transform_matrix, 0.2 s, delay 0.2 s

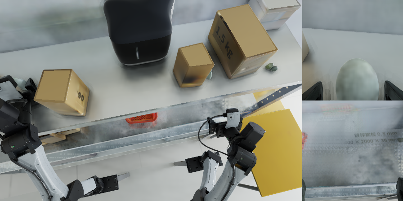R 188 -356 222, 82 -1 -57, -3 -100 -3, 98. L 422 418 427, 96 20 -21, 20 -98 0, 66. Camera 50 1 983, 35 -7 -93, -20 -98 0
right matrix: 0.566 -0.032 0.824 0.188 -0.041 -0.999 -0.011 -0.356 0.824 -0.028 -0.567 0.222; gripper: 0.098
left matrix: 0.205 0.204 0.957 0.422 0.039 -0.979 0.200 0.418 0.978 -0.003 -0.209 0.427; gripper: 0.066

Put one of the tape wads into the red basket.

right matrix: 0.566 -0.032 0.824 0.188 -0.041 -0.999 -0.010 -0.356 0.824 -0.028 -0.567 0.222
left matrix: 0.192 0.201 0.961 0.425 0.037 -0.980 0.197 0.417 0.981 -0.002 -0.195 0.431; gripper: 0.067
